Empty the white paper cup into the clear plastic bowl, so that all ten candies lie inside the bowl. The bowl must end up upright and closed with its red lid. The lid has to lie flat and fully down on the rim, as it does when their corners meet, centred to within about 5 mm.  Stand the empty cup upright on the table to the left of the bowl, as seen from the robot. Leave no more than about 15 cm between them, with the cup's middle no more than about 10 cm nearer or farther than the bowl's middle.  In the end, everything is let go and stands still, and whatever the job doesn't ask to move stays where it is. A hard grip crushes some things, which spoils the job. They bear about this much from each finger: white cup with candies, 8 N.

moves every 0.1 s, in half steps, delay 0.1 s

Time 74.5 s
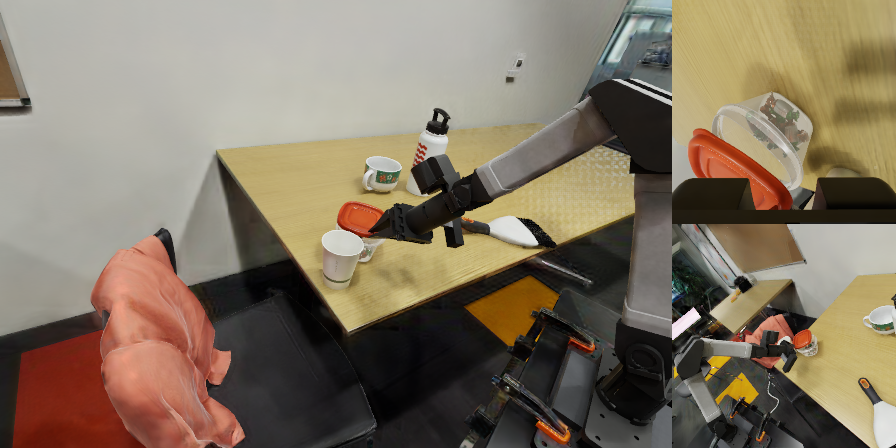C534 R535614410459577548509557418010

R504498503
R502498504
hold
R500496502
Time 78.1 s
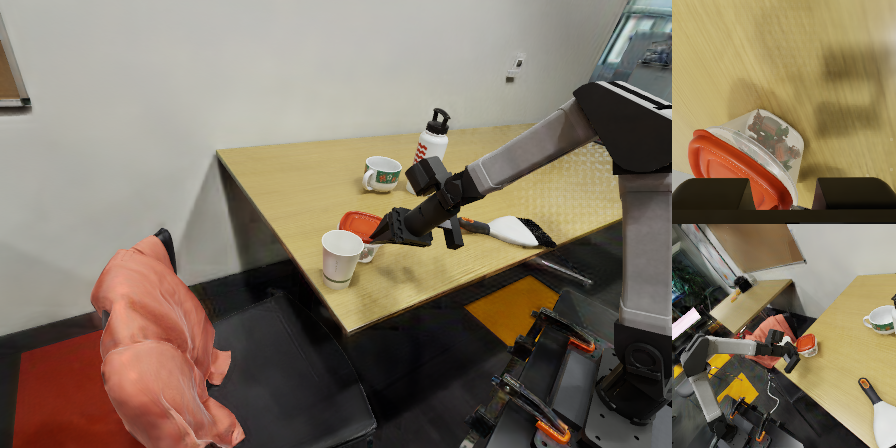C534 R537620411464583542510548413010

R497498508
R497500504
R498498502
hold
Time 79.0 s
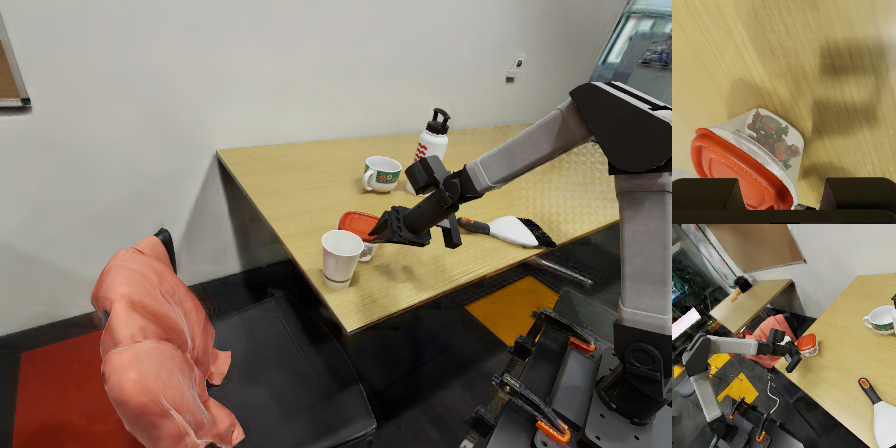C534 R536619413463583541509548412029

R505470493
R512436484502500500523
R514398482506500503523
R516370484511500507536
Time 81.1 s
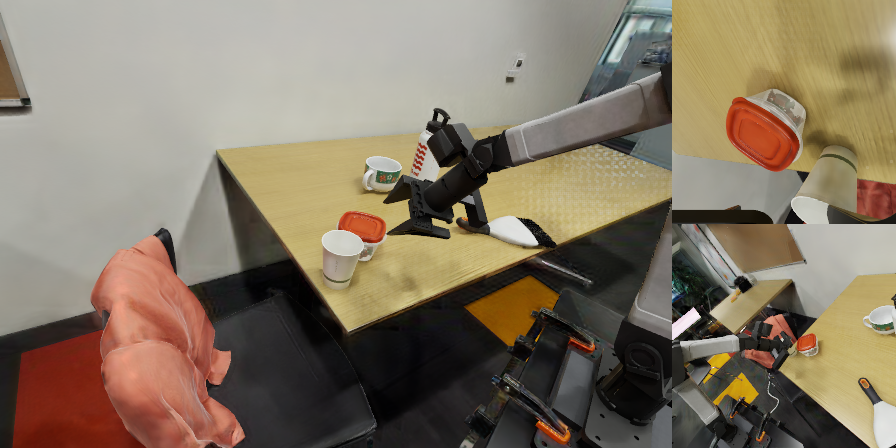C534 R541601407463583542508547412074

hold
hold
hold
hold
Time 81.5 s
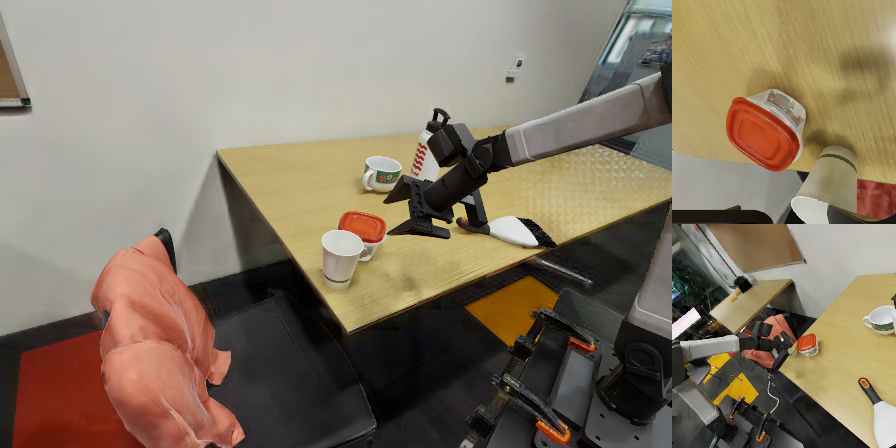C534 R541601407463583542508547412074

hold
hold
hold
hold
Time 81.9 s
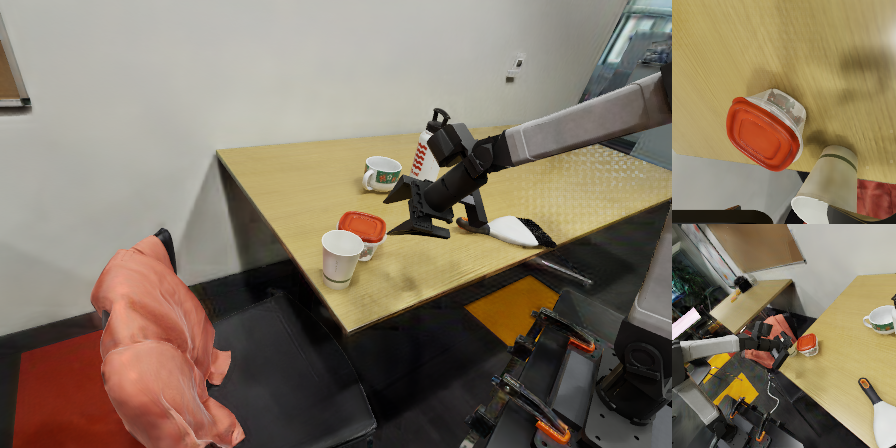C534 R541601407463583542508548412074

hold
hold
hold
hold
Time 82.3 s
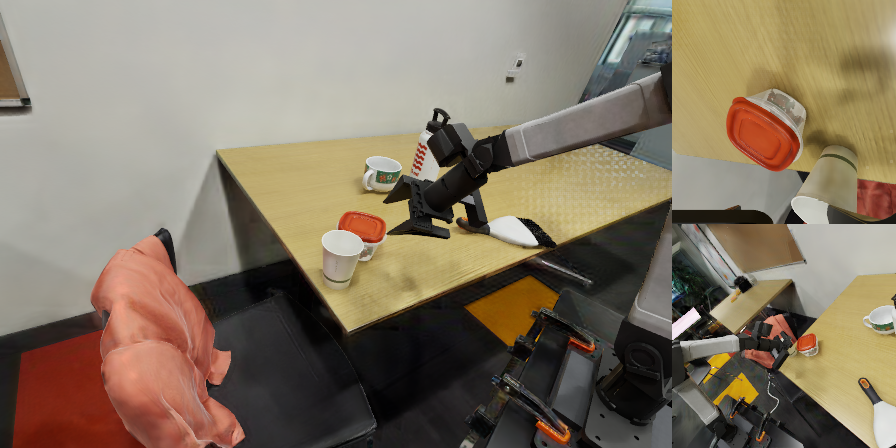C534 R541601407463583542508548412074

done
